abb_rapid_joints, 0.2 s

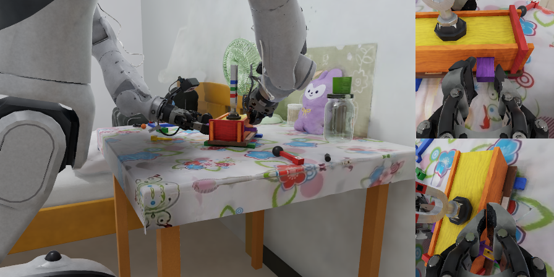R joints -8 -68 -33 -55 12 -37 6, 488 -3 77, 11 82 -56, 82 -39 -42, 0. L joints 49 -52 8 -88 35 24 29, 370 34 48, 72 -64 -27, -67 -74 -1, 23. Camera -22 -813 207, 41 89 -20, 91 -42 0
T_ROB_R: MoveAbsJ [-8.0,-68.1,-32.9,-55.3,11.8,-36.7,6.2], vmax, fine, tool0;
T_ROB_R: g_MoveTo 0.0;
T_ROB_L: MoveAbsJ [49.1,-52.0,8.0,-87.6,34.5,24.3,28.6], vmax, fine, tool0;
T_ROB_L: g_MoveTo 22.8;

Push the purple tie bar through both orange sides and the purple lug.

T_ROB_R: MoveAbsJ [-6.3,-65.4,-33.2,-58.5,11.6,-36.7,6.4], vmax, fine, tool0;
T_ROB_L: MoveAbsJ [49.3,-52.5,7.9,-86.8,34.5,24.1,29.6], vmax, fine, tool0;
T_ROB_L: g_MoveTo 37.8;
